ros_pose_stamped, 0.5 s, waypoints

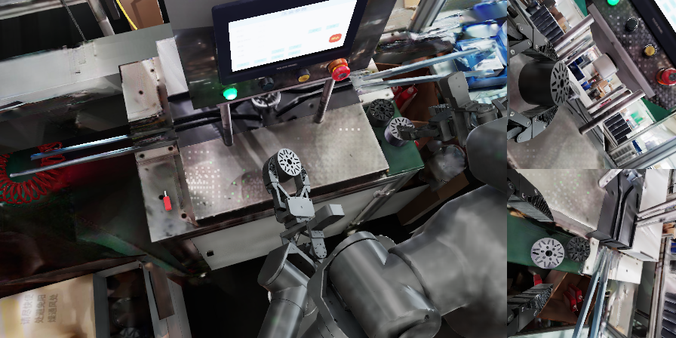R 350 -220 459, 60 9 -79, 13 -99 -1, 105. L 362 170 495, 98 -21 -3, -19 -79 -58, 74. Camera 28 394 1423, 35 -15 -93, -40 -92 0
right_pose: {position: {x: 0.3497, y: -0.2199, z: 0.4593}, orientation: {x: -0.945, y: -0.061, z: -0.321, w: 0.027}}
right_gripper: {position: 0.1052}
left_pose: {position: {x: 0.3621, y: 0.1700, z: 0.4953}, orientation: {x: -0.657, y: 0.289, z: -0.683, w: 0.140}}
left_gripper: {position: 0.0738}

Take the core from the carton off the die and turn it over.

right_pose: {position: {x: 0.3497, y: -0.2201, z: 0.4593}, orientation: {x: -0.945, y: -0.058, z: -0.321, w: 0.025}}
left_pose: {position: {x: 0.3539, y: 0.1721, z: 0.5044}, orientation: {x: -0.644, y: 0.299, z: -0.687, w: 0.154}}
left_gripper: {position: 0.0602}
